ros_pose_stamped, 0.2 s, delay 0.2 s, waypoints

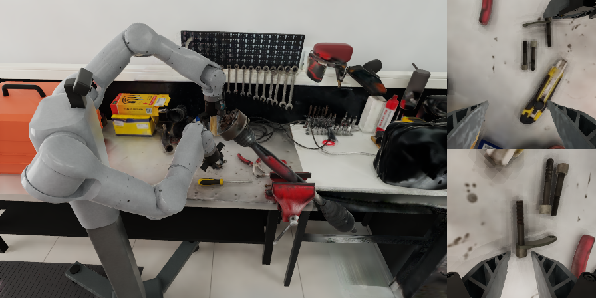R 479 154 17, 43 25 -87, 75 43 50, 22. L 486 293 128, 0 0 -100, -92 -40 0, 63. Camera 210 -761 808, 24 77 -59, 95 -30 0
right_pose: {position: {x: 0.4792, y: 0.1539, z: 0.0174}, orientation: {x: 0.483, y: 0.837, z: 0.223, w: 0.127}}
right_gripper: {position: 0.0220}
left_pose: {position: {x: 0.4858, y: 0.2930, z: 0.1279}, orientation: {x: 0.836, y: -0.548, z: 0.000, w: 0.002}}
left_gripper: {position: 0.0634}

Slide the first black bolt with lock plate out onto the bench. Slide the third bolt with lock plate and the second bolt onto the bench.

right_pose: {position: {x: 0.4538, y: 0.1489, z: 0.0503}, orientation: {x: 0.520, y: 0.811, z: 0.265, w: 0.047}}
right_gripper: {position: 0.0219}
left_pose: {position: {x: 0.4860, y: 0.2925, z: 0.1280}, orientation: {x: 0.834, y: -0.552, z: -0.001, w: 0.001}}
left_gripper: {position: 0.0637}
